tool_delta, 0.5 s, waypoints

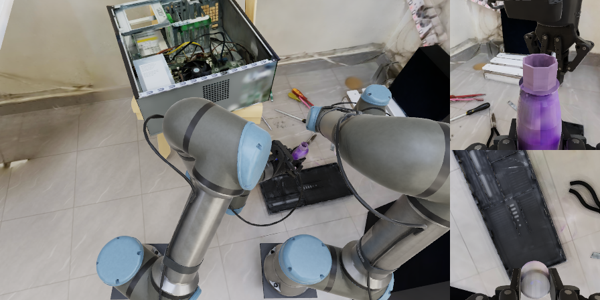R 459 901 537, 0 100 -1, 13 1 99, 30. L 280 853 484, 80 37 48, 51 0 -86, 37. Camera 1182, 1 86 51, 100 -2 0

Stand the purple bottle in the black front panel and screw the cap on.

R500500500500500500470 L403544671501500500463
